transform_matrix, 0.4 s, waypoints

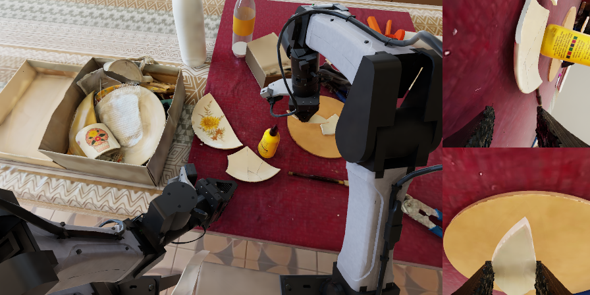R 417 -227 53, -14 -28 -95, 96 -26 -7, 32. L 216 -24 37, 54 -69 -48, 39 -30 87, 34. Camera 59 -4 561, 45 0 -89, 0 -100 0
right matrix: 0.232 0.962 -0.144 0.417 0.924 -0.264 -0.278 -0.227 -0.305 -0.068 -0.950 0.053; gripper: 0.032
left matrix: 0.746 0.389 0.540 0.216 0.657 -0.297 -0.693 -0.024 -0.110 0.872 -0.477 0.037; gripper: 0.034

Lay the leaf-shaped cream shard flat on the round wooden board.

right matrix: 0.296 0.950 -0.100 0.380 0.901 -0.312 -0.302 -0.294 -0.319 -0.001 -0.948 0.065; gripper: 0.000
left matrix: 0.745 0.391 0.540 0.216 0.657 -0.295 -0.693 -0.024 -0.112 0.872 -0.477 0.037
